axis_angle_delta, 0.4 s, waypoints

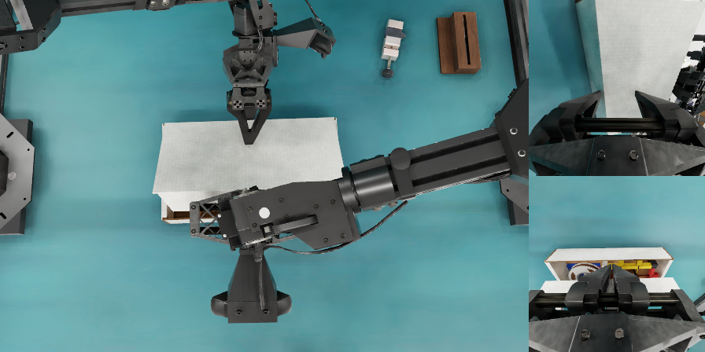R -81 23 87, 12 3 -99, 0 100 3, 0. L 62 22 75, -70 -1 -72, -72 -2 70, 63. Camera -166 4 766, 21 0 -98, -2 -100 0

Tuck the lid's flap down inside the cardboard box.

right position: 0.3 -0.2 -1.0; rotation: -0.18 -0.98 0.01 8.7
left position: 0.0 0.0 0.0; gripper: 6.4
